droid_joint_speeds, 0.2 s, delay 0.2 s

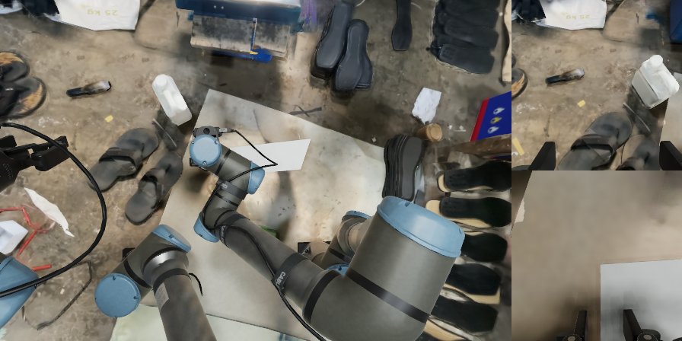R joints -30 -109 -118 -43 92 56, 362 71 24, 0 0 -100, 7 -100 0, 34. L joints -45 -54 -111 -85 71 41, 375 368 423, 48 0 -87, 0 -100 0, 88. Camera 293 10 949, 4 -10 -99, -1 -100 10

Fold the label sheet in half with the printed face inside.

[0.00, -0.01, 0.00, 0.01, 0.00, 0.00, 0.62, 0.00, 0.00, 0.00, 0.00, 0.00, 0.00, 0.00]
